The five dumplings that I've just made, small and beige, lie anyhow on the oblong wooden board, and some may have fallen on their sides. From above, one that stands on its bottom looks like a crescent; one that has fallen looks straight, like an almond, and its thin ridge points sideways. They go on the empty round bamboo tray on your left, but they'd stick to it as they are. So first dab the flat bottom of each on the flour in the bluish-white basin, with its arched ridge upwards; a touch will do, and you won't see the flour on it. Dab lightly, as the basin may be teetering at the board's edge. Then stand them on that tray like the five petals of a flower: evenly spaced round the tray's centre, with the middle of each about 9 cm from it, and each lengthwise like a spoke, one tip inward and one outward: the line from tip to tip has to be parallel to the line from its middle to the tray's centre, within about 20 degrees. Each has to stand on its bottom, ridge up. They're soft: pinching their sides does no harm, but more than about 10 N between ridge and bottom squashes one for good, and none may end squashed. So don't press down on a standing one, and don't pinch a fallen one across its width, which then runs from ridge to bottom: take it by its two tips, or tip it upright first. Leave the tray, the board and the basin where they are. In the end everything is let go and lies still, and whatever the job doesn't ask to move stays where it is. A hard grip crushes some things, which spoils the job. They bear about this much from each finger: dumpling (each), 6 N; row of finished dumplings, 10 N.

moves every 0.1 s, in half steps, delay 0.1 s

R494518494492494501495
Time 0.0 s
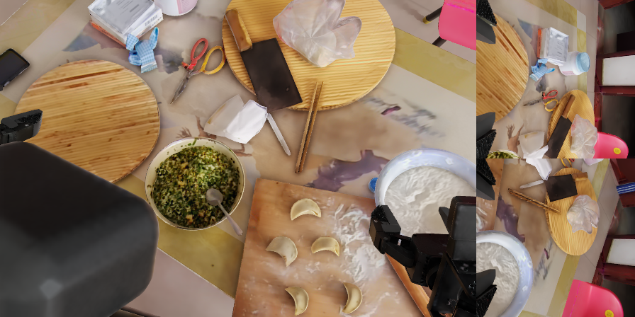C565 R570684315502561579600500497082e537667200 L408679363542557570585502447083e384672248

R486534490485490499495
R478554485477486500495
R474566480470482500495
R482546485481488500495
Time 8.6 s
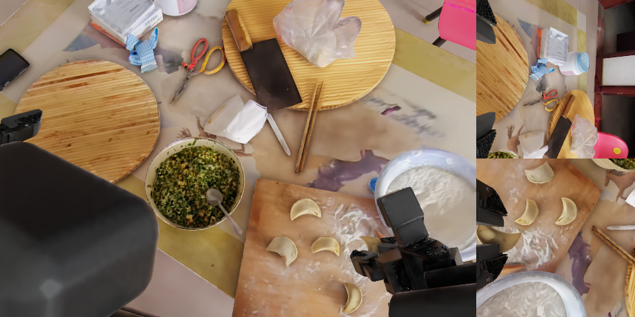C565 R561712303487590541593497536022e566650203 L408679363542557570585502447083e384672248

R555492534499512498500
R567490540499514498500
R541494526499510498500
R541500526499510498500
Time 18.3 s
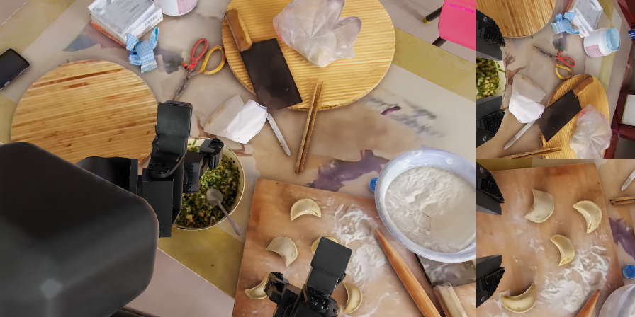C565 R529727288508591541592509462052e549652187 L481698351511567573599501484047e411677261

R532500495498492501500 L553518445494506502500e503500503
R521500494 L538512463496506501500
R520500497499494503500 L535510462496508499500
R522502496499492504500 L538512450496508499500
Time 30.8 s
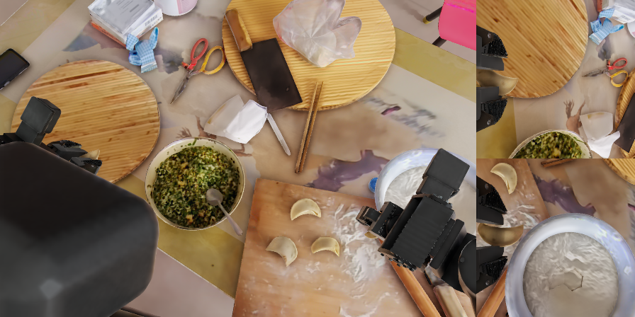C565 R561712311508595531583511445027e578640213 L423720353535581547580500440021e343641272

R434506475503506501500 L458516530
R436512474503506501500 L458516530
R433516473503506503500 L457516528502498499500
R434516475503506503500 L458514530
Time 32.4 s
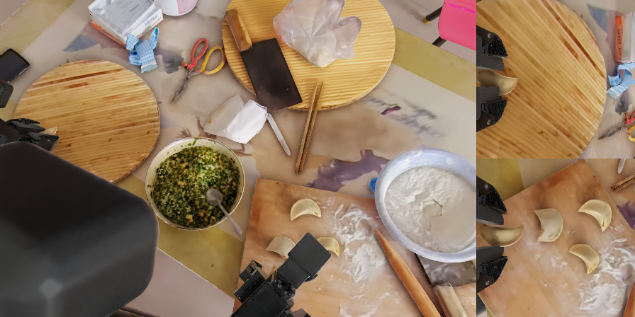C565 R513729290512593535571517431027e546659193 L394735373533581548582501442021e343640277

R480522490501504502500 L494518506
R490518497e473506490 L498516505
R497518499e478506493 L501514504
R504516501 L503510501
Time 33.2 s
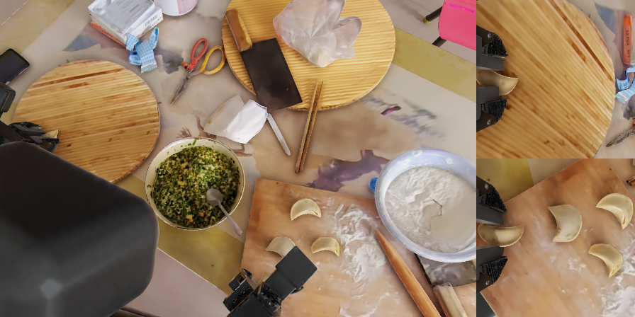C565 R510737289512593535569517430027e540660191 L393741374533581548582501442021e345643277

R504508505 L503508501
R501506504 L503504501
R501502504
R501500504e491504499
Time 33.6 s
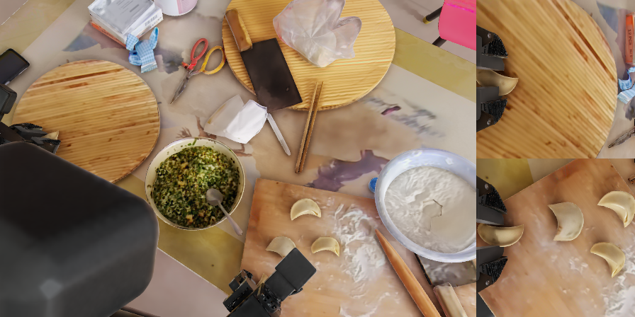C565 R510738289512593535569517430027e539661191 L393741374533581548582501442021e345644277

R504498505
R505498502
R503498503
hold
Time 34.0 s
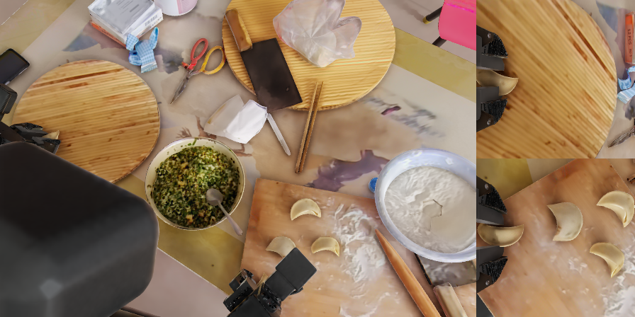C565 R510738289512593535569518430027e538661191 L393741374533581548582501442021e346644277

hold
R501498502500500500525 L500500500500498500532
R500496500500500500525 L500498500500498500532
R501476502500498500519 L502472499500502500525
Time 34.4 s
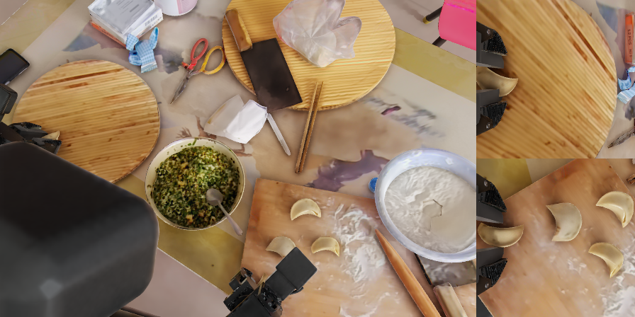C565 R511737289512593536569518430044e539660191 L393741374533581548582501442043e345643278

R501456502499494498508 L504448501497506499510
R504464505499484498500 L524442496493510498500
R503480508501476497500 L545450484489514498500
R507488508502476495500e529494511 L556452480488516496500
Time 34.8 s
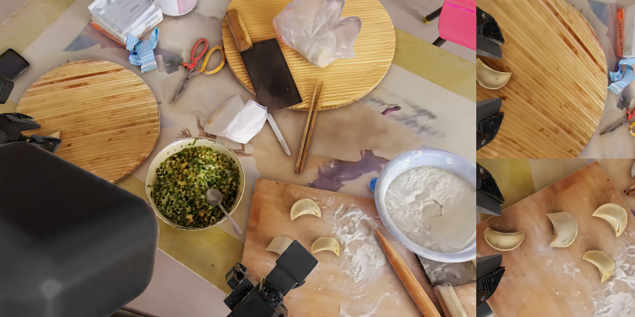C565 R511731290510593536576516437051e543659192 L398732372537583541578496437052e343639280

R503490508501476497500e526494512 L558460479490516495500
R505492507501476497500 L563472473490516497500
R507492508501476496500 L566476470490514497500e512514517
R504494505499484498500 L543482483495508498500e512514509
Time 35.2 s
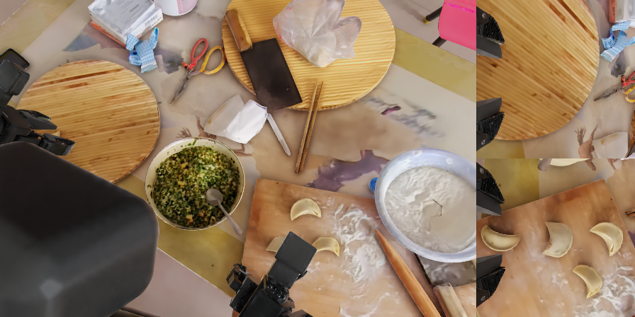C565 R511730290505593537586515452051e550658195 L410725366543585530570489430052e343637284

R505494509501484497500 L543482485495508498500
R505496507501478497500 L553480475491512499500
R505494509501476497500 L570474469490514497500
R506496506501486497500 L543482483496510499500
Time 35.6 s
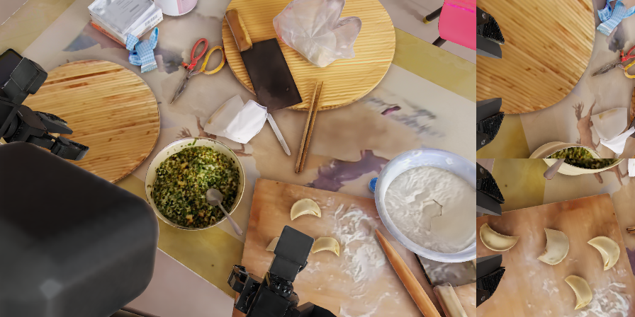C565 R512728292501592538593514465051e557656199 L421721361546586521564484425052e346640288

R506498506501484497500 L543482483497508499500
R504498505501478497500 L551482471496510499500
R507498508503476497500e524492519 L566476466493512498500
R504498505501486497500 L542484481496506499500
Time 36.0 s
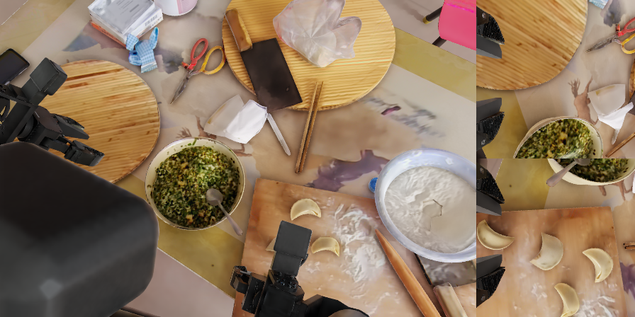C565 R512728293496592539597513478051e561654202 L430718356547587515560481422052e349643290

R509498507501486496500 L542482481497506499500
R507498508501478497500 L551482469498508501500
R508500510501476497500 L565478462497510499500
R506500504499486498500 L541486477497506499500
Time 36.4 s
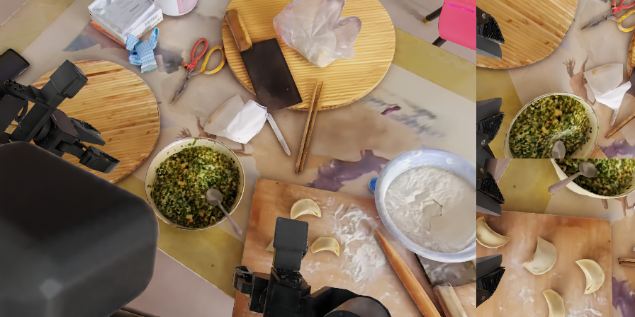C565 R513727294493592540599511491051e565653205 L439715351548587511556480419052e354647293

R506500504499484498500 L541490477498504501500
R506500506501478497500 L550490467501504502500
R512500510503476497500 L567486457499506498500e529518517
R508500506501486497500 L540490475e507494521
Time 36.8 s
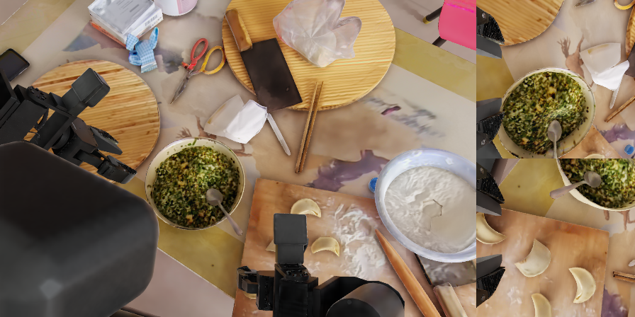C565 R514727296488591539599511506051e569650209 L449713344548587510554479418052e361652295

R508502506501486497500 L537496474500504500500
R506502506501478497500 L545500467
R512500510501476497500 L563498450500504500500
R509500507501486497500 L540500469e512504510
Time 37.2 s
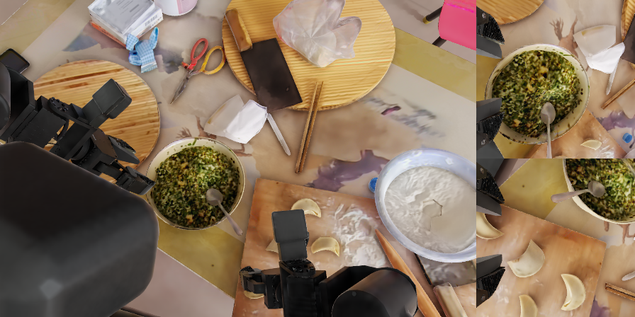C565 R515727297484591538598510519051e572648213 L458713339547587510553481417052e365655297

R509502507501484497500 L539500467503502501500e505496513
R506504506501478497500 L540502464506500504500
R515502512503476497500 L561500444502502499500
R508502506502486499500 L538500465
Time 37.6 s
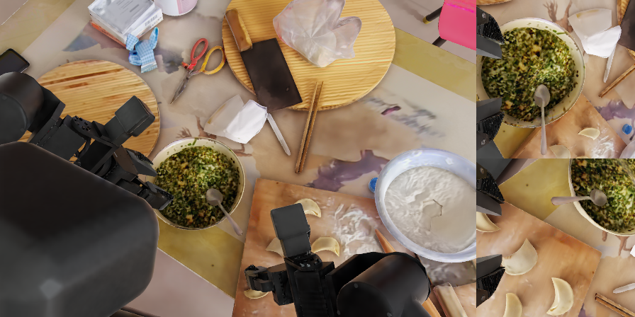C565 R517727299479590537594508534051e575645217 L468713331547588512553483417052e370658298

R508502506501486497500 L538500463503500501500e508498510
R506502506501478497500 L545500460508496504500e514502510
R510500509501476497500 L556500442507500502500
R508502504500486500500 L537500461
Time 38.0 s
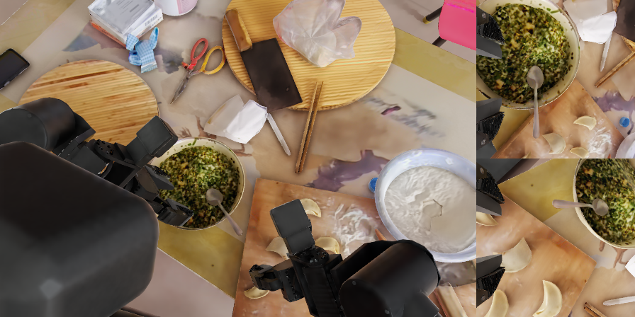C565 R518727301475590535589506546051e578643220 L476713325545588518555488417052e375661297

R508502504502486499500 L536500459503498501500
R509504507501478497500 L542500457508494504500
R507502508501476497500 L557500435506498500500e544528480
R506502504502486499500 L536502457e524514491
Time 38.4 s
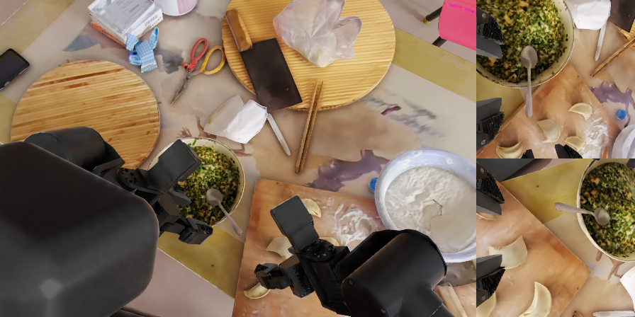C565 R519727302471590533581505558051e580640222 L485712317544587523558493419052e383666294

R506502504502486499500 L533502461505498502500
R506502506502478499500 L543500461512494504500
R509502507502476499500 L557500439509496501500
R506504504502486499500 L534502458
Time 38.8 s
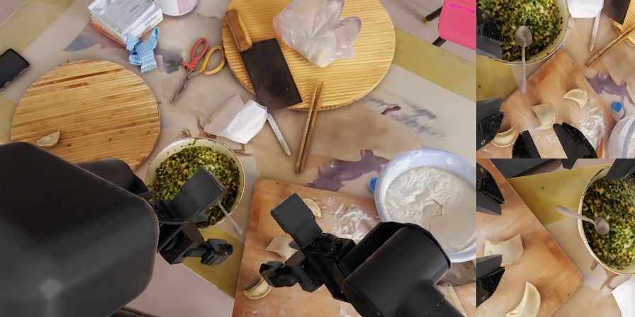C565 R520727304466589530572504569051e582636225 L494712308542586530560499420052e392671289

R506504504502486499500 L530510459505496502500
R506504504502478499500 L538516459513492506500
R509504507502476499500 L551518435512494504500
R505502502500486500500 L529512458505496502500
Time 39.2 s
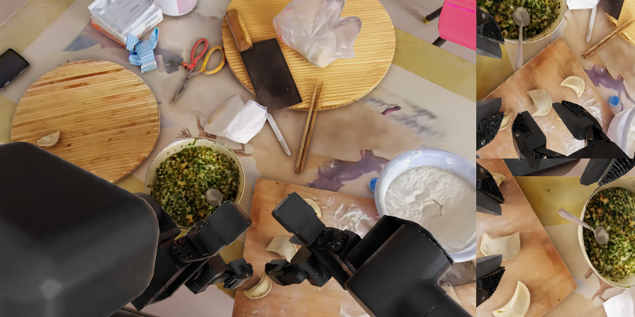C565 R520727305462589527562503578051e583635226 L501714301538584539564507424052e399674283

R507502502502488499500 L523522462505496502500
R506504504502482499500 L523532470510494505500
R506504504500484500500 L525534457508496504500
R504504505502488499500 L520526467505496502500
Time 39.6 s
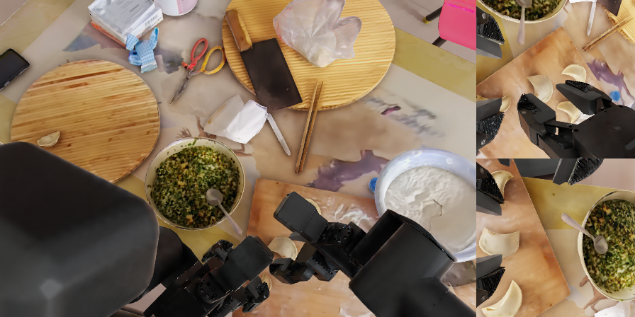C565 R521727306460589523553502585051e584633227 L506720295535582545567512427052e405676277

R503502503502490499500 L514522474505498502500e518506462
R502504499500492500500 L512518481e516504462
R505502502500492500500 L508518482501498502500
R503502501500494500500 L506514492
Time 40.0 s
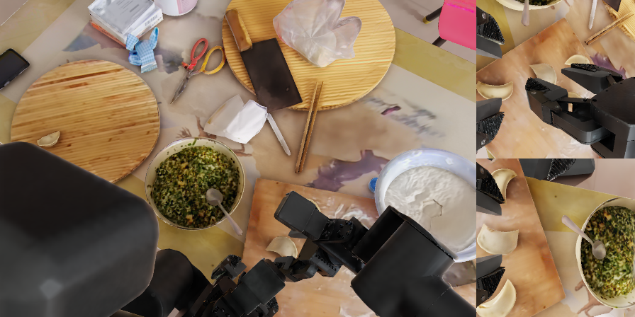C565 R521727307458588521547501588051e584633228 L509723292533581548568515428052e408677271

L505512490501498502500
R502504499499496498500 L503510490
R500502500 L505508490
R498502501500496500500 L504508492503500501500e506502475
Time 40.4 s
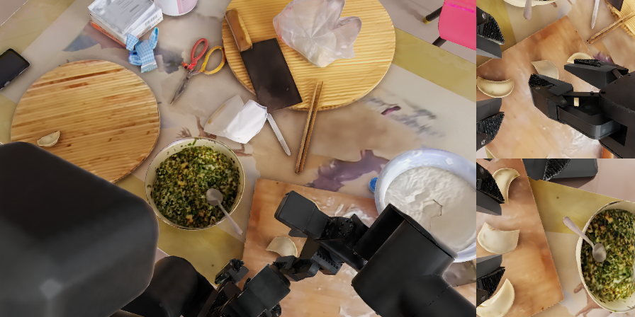C565 R521728307458588521545501589051e584633229 L510725291532581549568516429052e410677269

R500502500 L505508490e507502472
R503502501500496500500 L500508489
L499504498
hold
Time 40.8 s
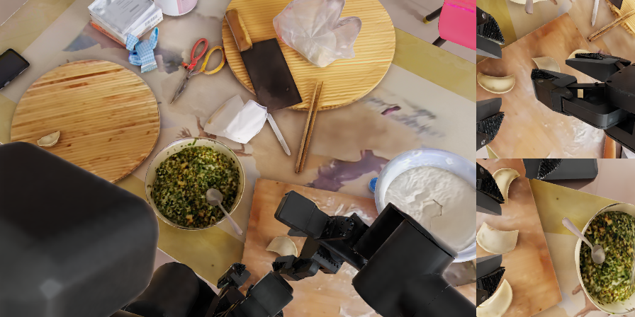C565 R521728307457588520544501590051e584633229 L511726289532581550568517429052e410677266

hold
hold
R498518501500498500495 L500518500500498500495
R496532499502498499495 L501534502500498500495
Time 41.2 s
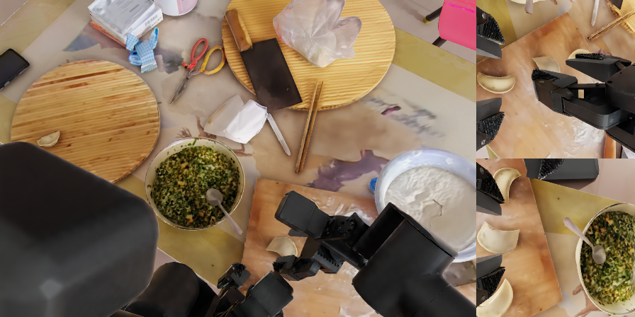C565 R521729308458588520543500590050e584634229 L511727290532580550569517429052e410677266

R494536496500500500495 L499536498499500503495
R497526497500500500495 L498524501501500502495
R500520500500500500495 L501516502500500500495
R500518500500500500495 L500516500500500500495e501500491
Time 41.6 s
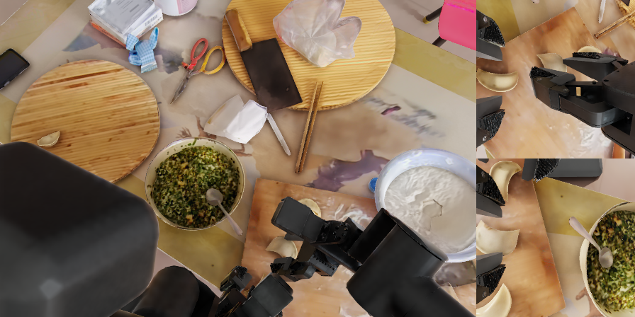C565 R521734307458588520543500590044e583637230 L511733289531581550569516430045e410677266

R499516498500500500495 L499516503501500502495e501500491
R499514498500500500495 L497514499501500502495
R500514500500500500495 L499512498500500500495
R500512500500500500495 L499512496500500500495
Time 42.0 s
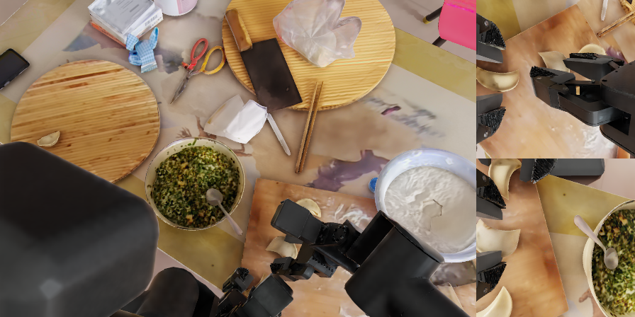C565 R521737307458588520543500590038e582638230 L511736290531581550569517430039e410677266

R499512498500500500495 L497514499501500502495
R499510498500500500495 L497512499500500500495
R499506498500500500495 L499506498500500500495
R500502500501500502495 L499502498500500500495
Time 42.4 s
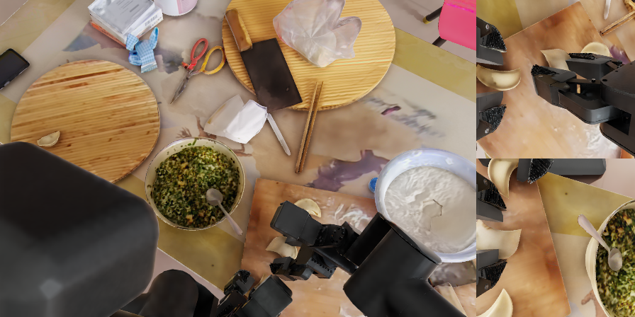C565 R521739307458588520543500590033e581639230 L511738290531581550569517430034e410677266

R500502500501500502495 L499500498500500500495
R502502499500500500495 L499500498500500500495
R502500499500500500495 L499500498500500500495
R502500499500500500495 L499500498500500500495
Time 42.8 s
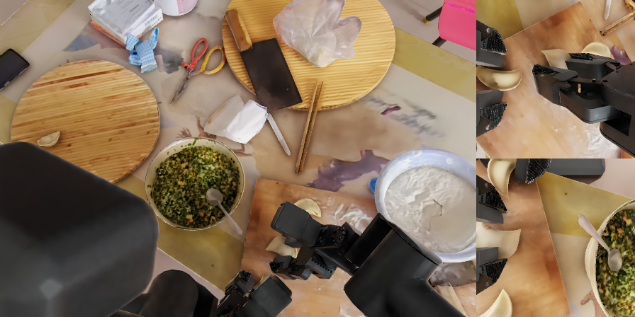C565 R520739307457588520543500590028e581639230 L511738290531581550569517430029e410677266

R502500499500500500495 L499500498500500500495
R500500500500500500495 L499500498500500500495
R500500500500500500495 L500500500500500500508
R500486500500500500508 L498486501
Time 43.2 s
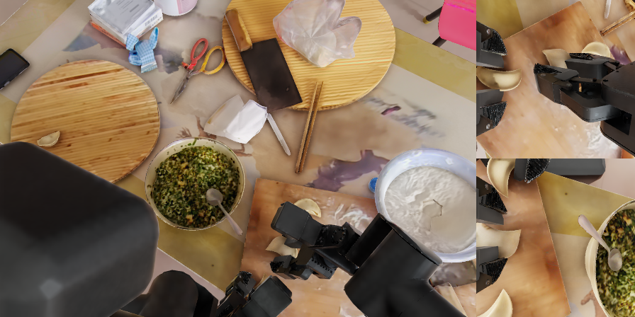C565 R520739307457588520543500590027e582638230 L511738290531581550569517430028e410677265

R500472500 L498472501
R499446503 L503448501
R497428503 L503432503
R496452506 L505454502
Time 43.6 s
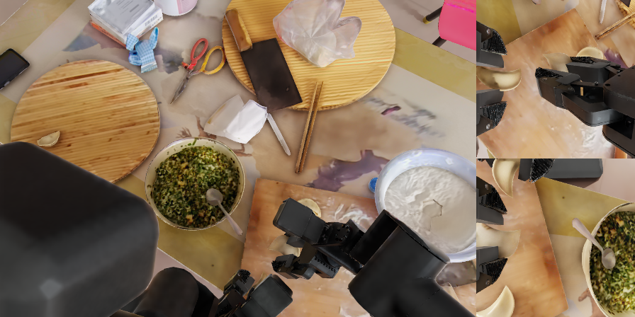C565 R521730306457588520543501590027e583635229 L511728289530581550569518430028e410677265

R496482506 L503486501e506500487
R496498501 Le503500490
hold
L503498503
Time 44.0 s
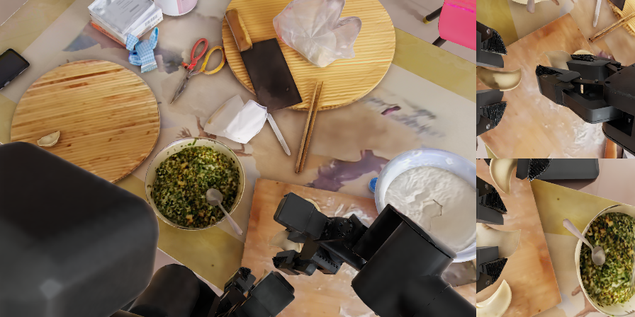C565 R521728307457588520543500590027e584633229 L511727289531581550569517430028e411677263

L503498503
hold
hold
hold
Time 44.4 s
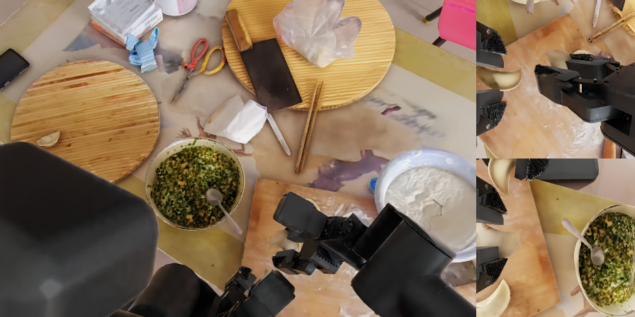C565 R521728307457588520543500590027e585632229 L511727290531581550569517430028e411677263

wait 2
R524488506499506498500 L489484510498498501500
R548476515499514498500 L479468518497496499500
R565468528501520496500 L471460527496492495500
R567468527501522496500 L467464527496490495500
R567468527502522495500 L468462529496490495500e485500471
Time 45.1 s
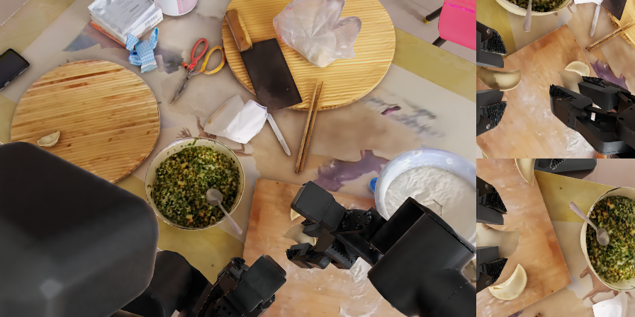C565 R531722311461589524553501585027e586628228 L506719295531581550573514433028e409677262

R545480518501514497500 L480478516497494497500e494500470
R544482516499514498500 L477484519496492495500
R555476518499518498500 L466482529496490495500
R571468528502522495500 L458480536496488495500
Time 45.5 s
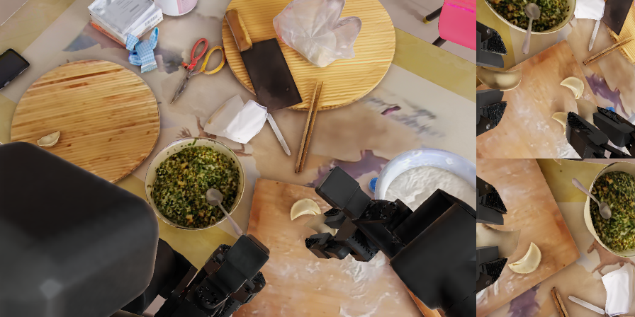C565 R541718314465589528563500578027e588624227 L501715299531582549576509436028e406677259

R545478518501514496500 L474488522497492497500
R547484517501514496500 L472496523497494497500
R557482522499520498500 L462498531496492495500
R576480528501524496500 L453498540496488495500e471498489
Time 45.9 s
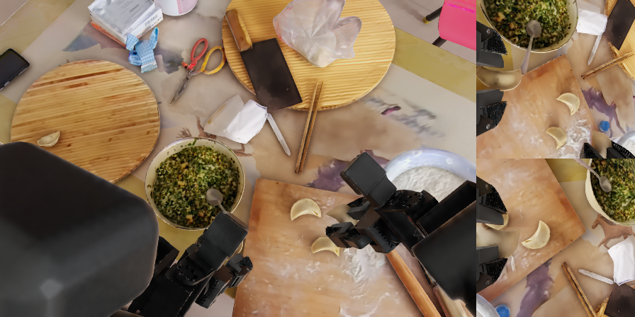C565 R551714317470590531572500569027e589621226 L495713305531582548580505440028e402677259

R549486519501514497500 L470498523497492499500e486498486
R548492517499514498500 L470500523497492499500
R561496521499520498500 L465500532498490494500
R574494529501522496500 L455502541498488494500
